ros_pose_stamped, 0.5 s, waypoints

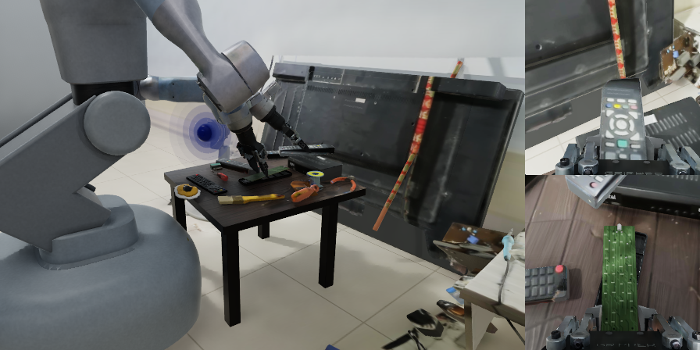R 420 -47 32, 44 10 -89, 22 -98 0, 38. L 619 -13 68, 68 -28 -68, -38 -93 1, 45. Camera -199 -1060 448, 49 80 -34, 85 -52 0
right_pose: {position: {x: 0.4201, y: -0.0475, z: 0.0319}, orientation: {x: -0.967, y: -0.108, z: -0.228, w: 0.028}}
right_gripper: {position: 0.0381}
left_pose: {position: {x: 0.6194, y: -0.0130, z: 0.0678}, orientation: {x: 0.900, y: -0.175, z: 0.392, w: 0.080}}
left_gripper: {position: 0.0452}

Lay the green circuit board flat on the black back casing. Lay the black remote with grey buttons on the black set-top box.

right_pose: {position: {x: 0.4179, y: -0.0463, z: 0.0256}, orientation: {x: -0.967, y: -0.116, z: -0.224, w: 0.030}}
right_gripper: {position: 0.0247}
left_pose: {position: {x: 0.6245, y: -0.0206, z: 0.0598}, orientation: {x: 0.903, y: -0.156, z: 0.394, w: 0.068}}
left_gripper: {position: 0.0305}
